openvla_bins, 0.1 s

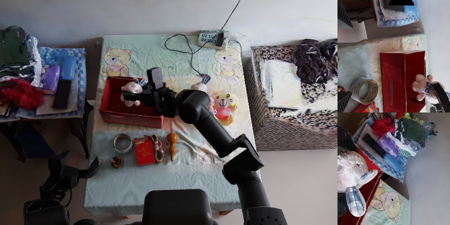R -158 -94 1243, -67 -22 70, 73 -38 58, 65. L -334 166 1189, 22 -44 87, 97 22 -13, 108. Camera 1280, 1 -43 -90

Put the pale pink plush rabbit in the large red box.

119 131 140 128 127 125 142 128 128 128 128 128 128 255
